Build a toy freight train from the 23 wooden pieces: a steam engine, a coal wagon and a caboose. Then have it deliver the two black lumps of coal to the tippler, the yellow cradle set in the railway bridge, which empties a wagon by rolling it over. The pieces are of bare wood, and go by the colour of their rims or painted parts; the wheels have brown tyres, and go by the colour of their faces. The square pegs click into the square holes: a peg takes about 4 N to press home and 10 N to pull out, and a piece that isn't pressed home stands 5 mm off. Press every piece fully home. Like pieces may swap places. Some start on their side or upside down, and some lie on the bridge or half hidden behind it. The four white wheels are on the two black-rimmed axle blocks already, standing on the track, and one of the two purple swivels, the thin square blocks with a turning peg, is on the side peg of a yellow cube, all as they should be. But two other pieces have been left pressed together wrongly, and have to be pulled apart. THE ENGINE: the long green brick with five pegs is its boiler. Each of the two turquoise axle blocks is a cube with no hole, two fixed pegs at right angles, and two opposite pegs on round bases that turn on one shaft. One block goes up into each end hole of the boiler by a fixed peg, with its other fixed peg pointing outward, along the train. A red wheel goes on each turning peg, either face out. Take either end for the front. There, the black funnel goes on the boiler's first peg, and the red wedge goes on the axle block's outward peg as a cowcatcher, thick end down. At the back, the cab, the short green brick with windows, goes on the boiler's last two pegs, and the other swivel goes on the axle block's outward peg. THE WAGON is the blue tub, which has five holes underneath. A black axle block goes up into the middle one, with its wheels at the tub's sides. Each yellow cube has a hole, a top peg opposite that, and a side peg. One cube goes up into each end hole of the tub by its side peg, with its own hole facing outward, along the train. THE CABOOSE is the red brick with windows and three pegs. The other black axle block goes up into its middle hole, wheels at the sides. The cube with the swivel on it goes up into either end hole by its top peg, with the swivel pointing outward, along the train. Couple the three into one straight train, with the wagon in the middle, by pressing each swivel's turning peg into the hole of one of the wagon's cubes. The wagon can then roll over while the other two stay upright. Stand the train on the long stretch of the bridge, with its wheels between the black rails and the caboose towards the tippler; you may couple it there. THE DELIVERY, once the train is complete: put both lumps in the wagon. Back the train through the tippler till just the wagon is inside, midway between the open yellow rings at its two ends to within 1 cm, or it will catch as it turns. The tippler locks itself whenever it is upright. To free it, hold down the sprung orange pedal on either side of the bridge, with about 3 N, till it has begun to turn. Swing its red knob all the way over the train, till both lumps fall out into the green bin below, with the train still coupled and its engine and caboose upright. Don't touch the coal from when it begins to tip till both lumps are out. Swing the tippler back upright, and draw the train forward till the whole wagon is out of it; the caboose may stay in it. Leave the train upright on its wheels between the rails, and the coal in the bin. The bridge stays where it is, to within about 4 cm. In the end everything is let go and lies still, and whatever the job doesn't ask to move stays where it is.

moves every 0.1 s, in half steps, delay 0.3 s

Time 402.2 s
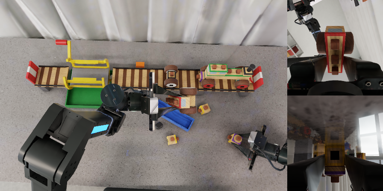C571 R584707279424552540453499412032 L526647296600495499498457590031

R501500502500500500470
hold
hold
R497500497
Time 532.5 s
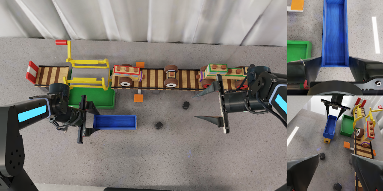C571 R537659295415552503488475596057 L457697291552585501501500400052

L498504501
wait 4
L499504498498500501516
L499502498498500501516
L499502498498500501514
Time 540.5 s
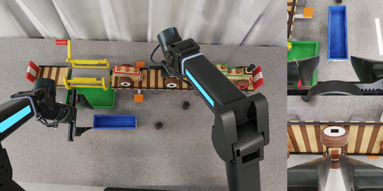C571 R525679336503597524400503502013 L453684293556583507501508400066

R479458481484510534490 L542444522529502473488
R475458479483512535490 L540444524529502473500
R474456478482512538490 L539446522529502473500
R472454479482510538490 L536446522528502474500
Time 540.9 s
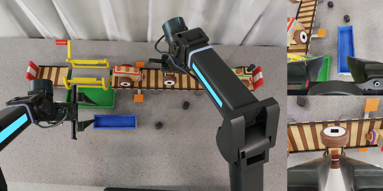C571 R523671334491598518401490507013 L460674296568571520503525403048

R473454480481510539490 L536446522529504476500
R472454479482512541490 L536446522529504476500
R471456477482512541490 L537446519526504475500
R472454479481512539490 L534446519526502475500
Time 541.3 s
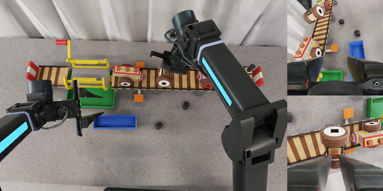C571 R518665330470595508406469517013 L466665300577556531507540409047

R471452480484510540490 L532448517528502477500
R472452479482510541490 L532448517526504478500
R471450480482510541490 L531446516526504478500
R470448483482512541490 L530448514525506480500
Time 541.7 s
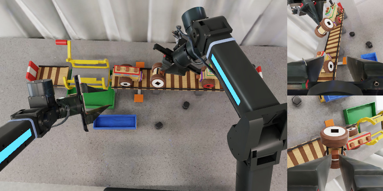C571 R514659327449586500417451529013 L471657303584540538513553416047

R472448482485512541490 L530452511523506481500
R470446483485512541490 L529454510523504481500
R473446486485510541490 L526456507523504481500
R473448486485510541490 L526456507522504482500
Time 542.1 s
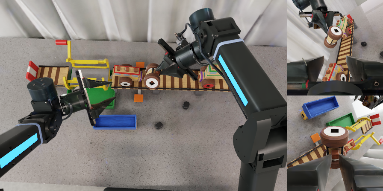C571 R509652322431572495433439542013 L476649307587524542519562424047

R476450486486510540490 L528458505520506483500
R477450488488508536490 L529464507518506485500
R482456494493506529490 L525474505512504490500
R489466496497504521490 L521480506509502495500
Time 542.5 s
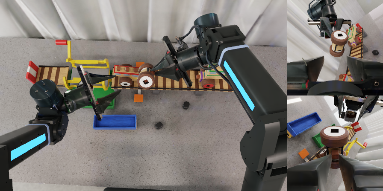C571 R505646319416554494452431554013 L481642309590510543525569432047

R492472496499502514490 L518488506507502496500
R493474495499500514490 L517492504506502498500
R493474495499500514490 L517492504506502498500
R493474495499500514490 L515490503506502498500
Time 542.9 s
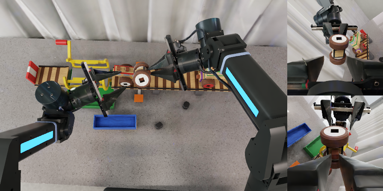C571 R502642318410543495463429560013 L484639310591503542528571435047

R495476497500500510490 L511494501
R496478498504500507490 L506496498
R496482498502498506490 L503496497
R496484498502498506490 L503496497
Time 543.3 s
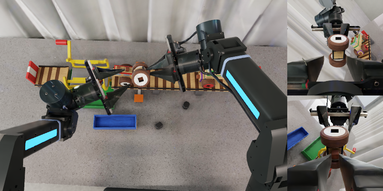C571 R501640317408538496468429563013 L487638311591501542529571436047

R497484497502498506490 L503496497
R497486497502498506490 L503496497
R499488498 L503498497
R499490498
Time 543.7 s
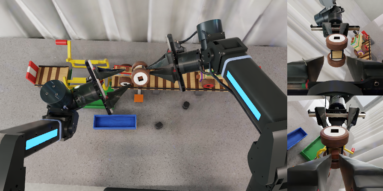C571 R501639317407537496469429563013 L487638311591501542529571436047

R500496500
hold
hold
hold
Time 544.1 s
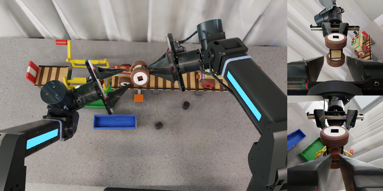C571 R501638317407535496470428563013 L488637311591500542529572437047

L512500505499498498500
L523500509
L520500509497496497500
L516498510
L513498510
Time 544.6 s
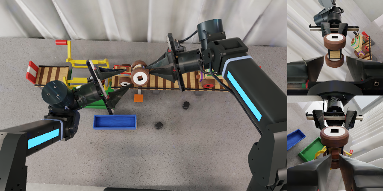C571 R500638317406535496470428562013 L488638311591500541529572437047

L515498508
L513500510
L509502508
L509502508
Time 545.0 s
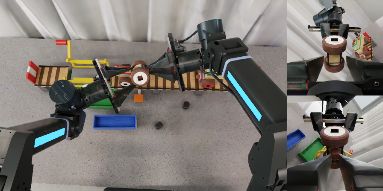C571 R501638317406535496470428562013 L492637313591499542530571437047

L510502509
L509502508
L504502505
hold
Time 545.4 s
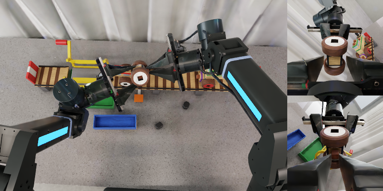C571 R501638317406535496470428562013 L495637314591499543530571437047

L500502503500500500460
L500500503500500500460
L500500500500500500466
L500500500500500500469
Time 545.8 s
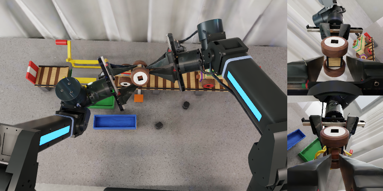C571 R501638317406535496470428562013 L496637314590499543530571437047

L500500500500500500469
L500500500500500500469
hold
hold
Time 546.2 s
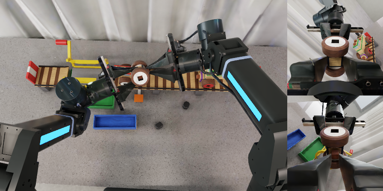C571 R501638317406535496470428562013 L496637315590499543531571437031

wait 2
R500498500500500500515
R500498500500500500515
R500500500500500500513
R501504502
R501504502
R501504502
R501504502
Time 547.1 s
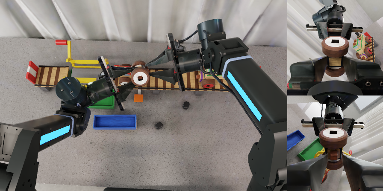C571 R500637317406534495471427562027 L496638315590499543531571437031

hold
hold
R517496502
R533490502
R541490500503498497500
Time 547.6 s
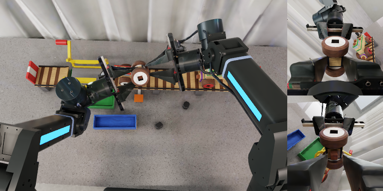C571 R501638317406535496470427562027 L496638315590499543531571437031

R539496496504496499500
R521510491512490495540 L478486489500496500490
R505522488518486493540 L459470479500492500490
R488536486526482491527 L454464479500492500490
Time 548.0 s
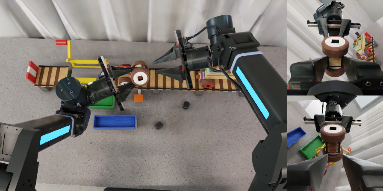C571 R506635318407536497470427561027 L496637315590499543531571437031

R480544485532480489508 L461472481498492501490
R474548485535478489500 L471482480496496501490
R474548488537476488500 L472484482497496500490
R474546488538476489500 L474486485
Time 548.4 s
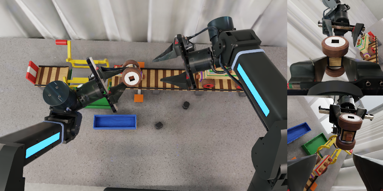C571 R508637316408540494463422551066 L490633312588498547534572439031

R476548486538476489500 L476486484497496500490
R477548485538476489500 L477486485
R479544487538474489500 L477486485498496501490
R479542487538474489500 L479488487
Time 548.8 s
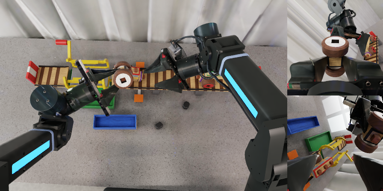C571 R502646313413549491450417524067 L484629309587499550536572440031

R479542487538472489500 L479486487498496501490
R480542485536472491500 L479486487
R480542485536472491500 L479488484500496500490
R483544486535472492500 L479488484
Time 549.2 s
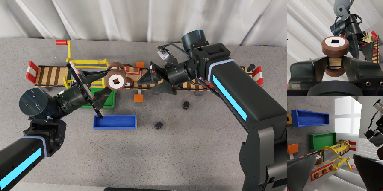C571 R498654310419557489443418497067 L480625307585499553537571441031

R481542487535472492500 L477486485499496498490
R483540486535470492500 L477484485
R482542484534470490500 L476484484497496500490
R483540483534470490500 L473484480497496500490
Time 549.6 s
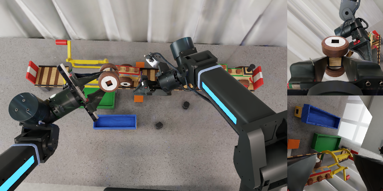C571 R495661307424564488441425469067 L476623304584499555539572442031

R484540484535470492500 L472482479498494501490
R486538486535470492500 L467478476497494500490
R484536487533468493500 L460474474497492500490
R486534486533468493500 L473484480
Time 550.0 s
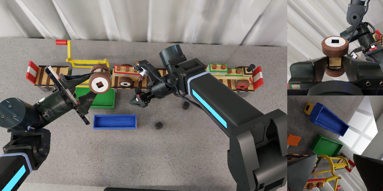C571 R491668304430571489445437445067 L471619302582498558541572444031

R486534483532468492500 L491498489
R486536483532468492500 L499504496
R486532486530468493500
R487530485530468493500
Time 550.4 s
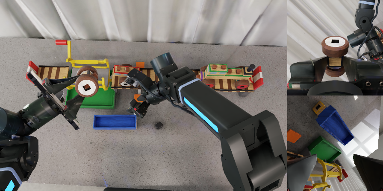C571 R489674301436576491455453424067 L466614298579498561544572446031

R489532483530468493500
R489530483529468491500
R488526486528468493500
R490524488526470494500
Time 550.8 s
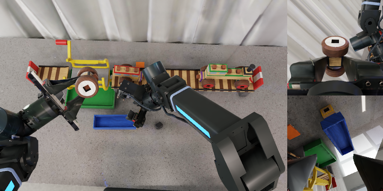C571 R487678298441581493468469410067 L466615298579499561544571445031

R493524485523472494500
R491524486520476493500
R491522489516480494500
R492516494510486497500
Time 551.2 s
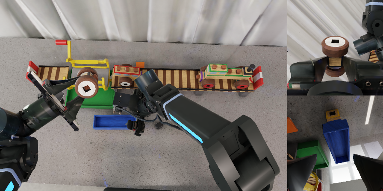C571 R485684295447585497488488401067 L465615298579499561544571445031

R496518495504492499500
R493518495503494500500
R492520494
R491520492502496499500
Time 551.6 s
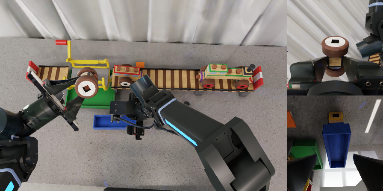C571 R483686294450587499499498400067 L465615298579499561544571445031

R492520494
R496514495
R497508497
R497504497
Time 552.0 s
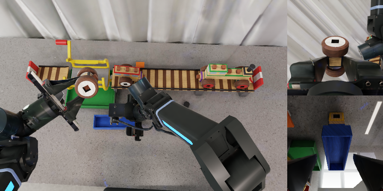C571 R482688293450587500501500400067 L465615298579499561544571445031

R499504496
R499504496
R499504496
R500504497
R500504497
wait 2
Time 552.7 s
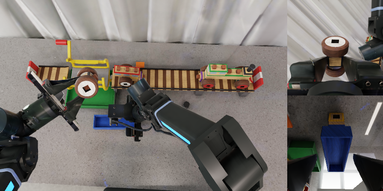C571 R482690293451587500501501400067 L465615298579499561544571445031

hold
hold
R492514499501498502500
R484524500
R484524500
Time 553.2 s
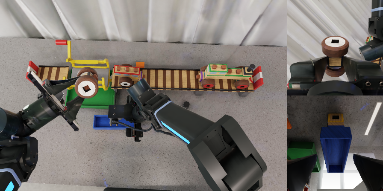C571 R482690293451587499502500400067 L465615298579499561544571445031

R486518502500498500500
R488514505
R490514503
R490512500
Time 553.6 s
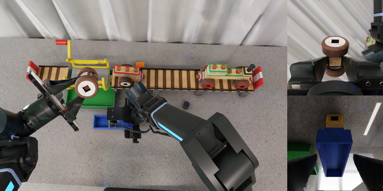C571 R480694292451587499503500400067 L465615298579499561544571445031

R491508502
R491508502
R493510504
R494510502
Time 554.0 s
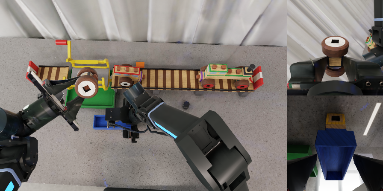C571 R478697292451587498504500400067 L465615298579499561544571445031

R497506503
hold
R500500503500502500460
R500500503500502500460
